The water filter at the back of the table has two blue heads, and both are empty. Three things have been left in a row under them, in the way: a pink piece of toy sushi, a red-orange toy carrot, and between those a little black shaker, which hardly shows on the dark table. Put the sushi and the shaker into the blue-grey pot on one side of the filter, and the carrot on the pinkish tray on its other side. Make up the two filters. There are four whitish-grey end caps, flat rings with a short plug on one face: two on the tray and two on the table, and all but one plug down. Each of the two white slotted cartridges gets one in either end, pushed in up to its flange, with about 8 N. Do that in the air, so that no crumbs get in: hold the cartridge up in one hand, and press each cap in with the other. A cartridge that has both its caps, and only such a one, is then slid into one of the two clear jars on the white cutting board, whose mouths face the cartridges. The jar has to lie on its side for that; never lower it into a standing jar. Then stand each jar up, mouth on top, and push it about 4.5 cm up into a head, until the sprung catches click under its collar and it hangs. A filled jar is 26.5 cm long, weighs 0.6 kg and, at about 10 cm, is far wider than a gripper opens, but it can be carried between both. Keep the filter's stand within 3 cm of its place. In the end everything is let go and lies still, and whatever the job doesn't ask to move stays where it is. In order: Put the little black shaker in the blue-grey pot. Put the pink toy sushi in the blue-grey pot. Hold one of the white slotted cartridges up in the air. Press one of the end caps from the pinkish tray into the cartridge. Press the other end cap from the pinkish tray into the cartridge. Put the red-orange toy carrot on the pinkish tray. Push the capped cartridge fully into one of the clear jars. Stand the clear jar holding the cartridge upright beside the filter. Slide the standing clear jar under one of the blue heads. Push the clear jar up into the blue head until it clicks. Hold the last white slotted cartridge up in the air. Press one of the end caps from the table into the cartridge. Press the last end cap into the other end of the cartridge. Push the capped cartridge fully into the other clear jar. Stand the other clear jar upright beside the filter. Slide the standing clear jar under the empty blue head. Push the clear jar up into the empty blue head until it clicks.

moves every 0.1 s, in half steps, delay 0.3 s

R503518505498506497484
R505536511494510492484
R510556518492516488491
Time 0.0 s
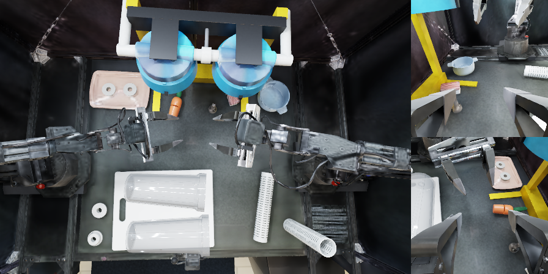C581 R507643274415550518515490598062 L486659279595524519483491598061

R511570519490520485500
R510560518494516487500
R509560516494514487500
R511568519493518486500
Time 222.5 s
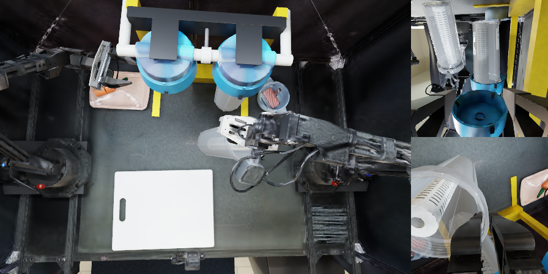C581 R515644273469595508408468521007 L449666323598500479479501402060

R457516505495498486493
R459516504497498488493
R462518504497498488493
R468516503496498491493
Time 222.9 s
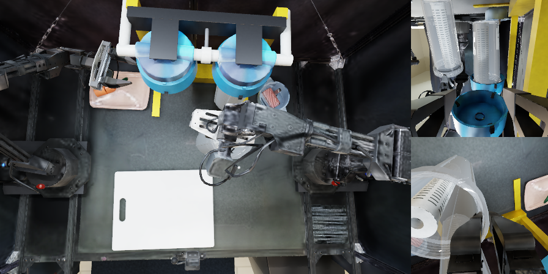C581 R506646275480598505405479522008 L449666323598500479479501402060

R474514501497498492493
R479514502498498494493
R481514501497498495493
R483514500497498495493
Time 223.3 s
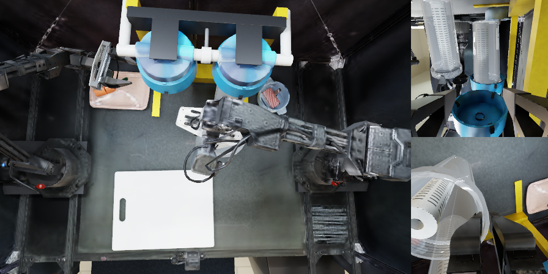C581 R501647277486599504404485522008 L449666323598500479479501402060

R482514498498498494493
R483514500498498494493
R488512496
R492510496
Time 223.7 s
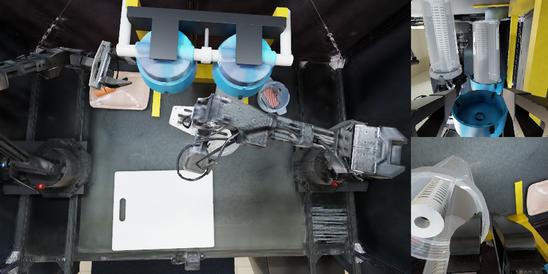C581 R498648277489599503403488523008 L449666323598500479479501402060

R495508496
R497508495
R497510495
R497508495
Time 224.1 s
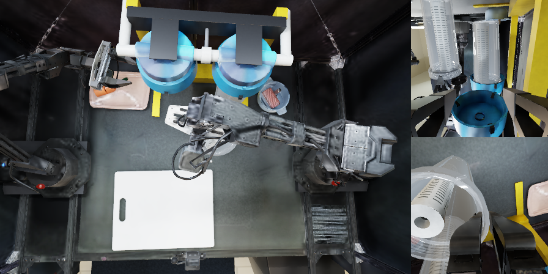C581 R497648277490599503403490523008 L449666323598500479479501402060

R497508495
R497508495
R497508495
R497508495
R497510495
R497508495
R497508495
R497508495497498499525
R497508495497498499525
R499506496498498501518
hold
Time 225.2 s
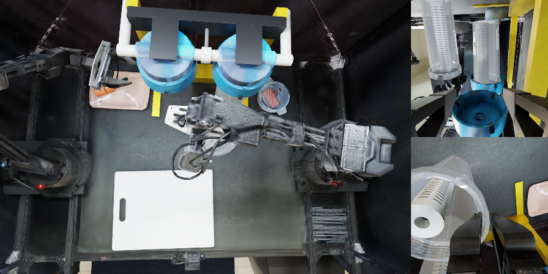C581 R496649278490599503403490523014 L449666323598500479479501402060

R501496497
R501490497
R502490499
R502490499
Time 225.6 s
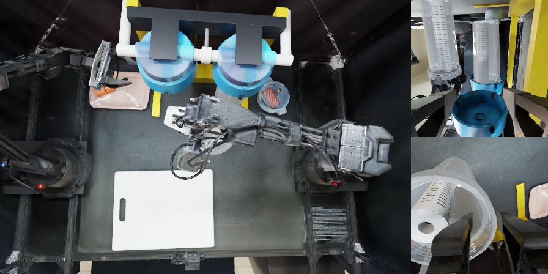C581 R496651277491600502403491523031 L449666323598500479479501402060

R500492500
R500490500
R500490500
R500464500
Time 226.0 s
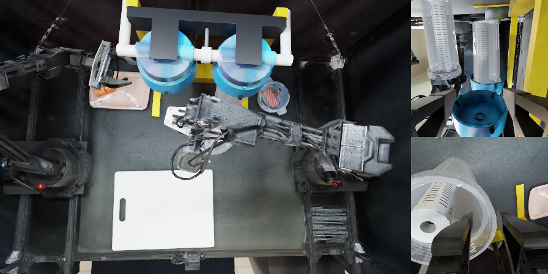C581 R496650277491600502403490522031 L449666323598500479479501402060

R500438500
R508436490501502504500
R511454480501506504500
R524472461500512514500
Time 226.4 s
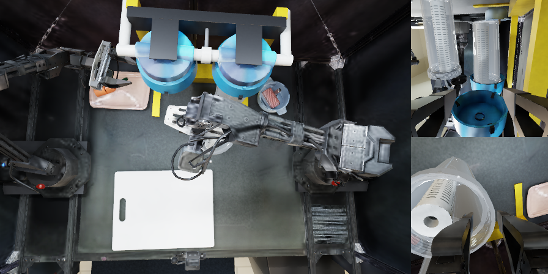C581 R497644277489599502403489522031 L449666323598500479479501402060

R537482438500514524500
R529492451501508519500
R531504450498508518500
R539512444496512519500
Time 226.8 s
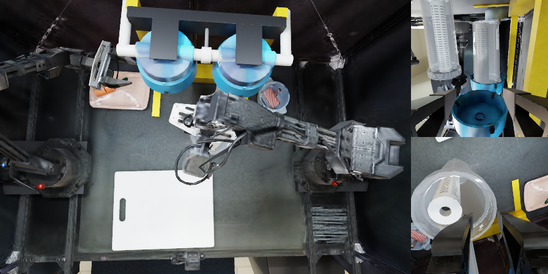C581 R501638272482598503406482529031 L449666323598500479479501402060

R539508440496512522500
R540512434493510525500
R541518436489512527500
R530516448491510523500
